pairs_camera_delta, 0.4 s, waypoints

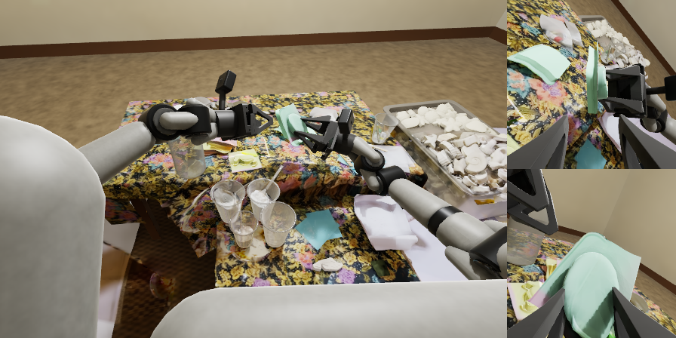R 122 -108 649, -92 -36 13, 39 -87 31, 37. L 23 -111 597, 79 -13 59, 59 -4 -80, 42. Base. Camera 631, 1 -69 -72

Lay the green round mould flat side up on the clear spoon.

R: position x=-1 y=+1 z=-1 rotation rx=+0.0 ry=-0.2 rz=+0.0 grip=-6 | L: position x=+9 y=-9 z=+5
